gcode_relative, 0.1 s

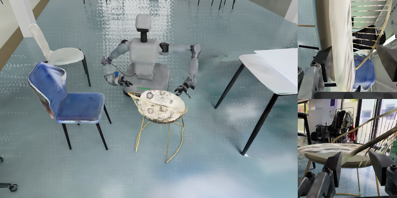R 428 -65 528, 55 82 17, 80 -58 17, 41. L 441 367 482, 81 -58 -1, 1 0 100, 60. Camera 2007 307 1707, -76 -9 -64, -13 99 2

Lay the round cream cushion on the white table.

T1 G91 G1 X0.0 Y0.0 Z0.0 A0.0 B0.0 C0.0 S40.2
T2 G91 G1 X3.7 Y-2.0 Z0.4 A0.0 B0.0 C0.0 S59.6
